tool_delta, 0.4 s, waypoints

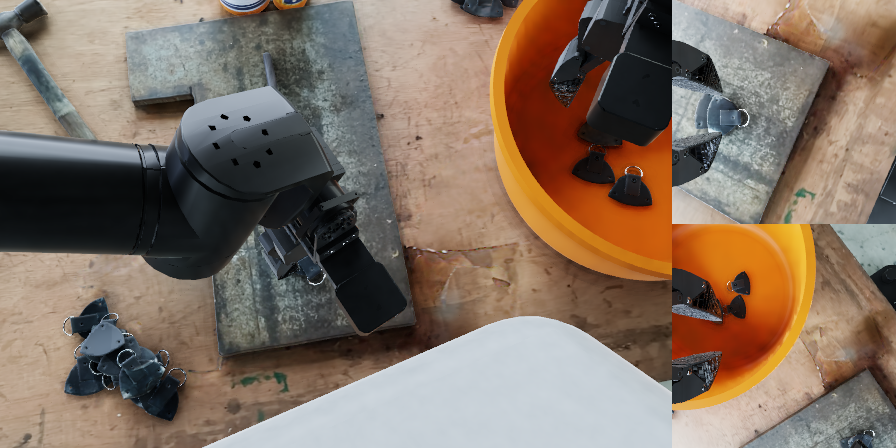R 242 626 321, 0 100 0, -91 0 41, 32. L -27 779 216, 1 100 1, -84 1 -54, 38. Camera 839, 0 95 31, 100 0 0

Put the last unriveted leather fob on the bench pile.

R500500500500500500501 L520506520508501502499
